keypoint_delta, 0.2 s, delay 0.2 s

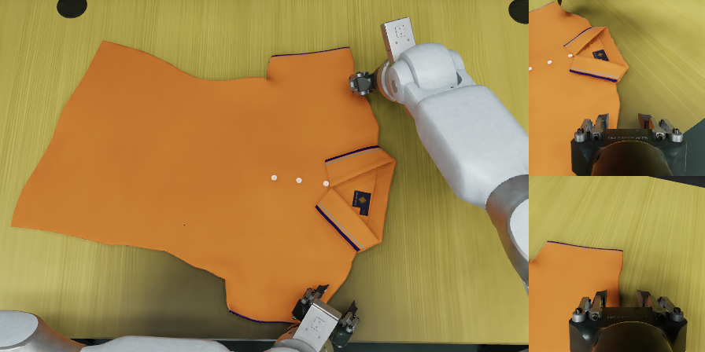R 185 1097 618, -14 87 48, 96 0 27, 45. L 122 1098 218, 35 77 54, 84 0 -54, 46. Camera 1142, 0 93 36, 100 0 0

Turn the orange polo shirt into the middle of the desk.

R500519504496499498505499501 L502520505497501501505501497
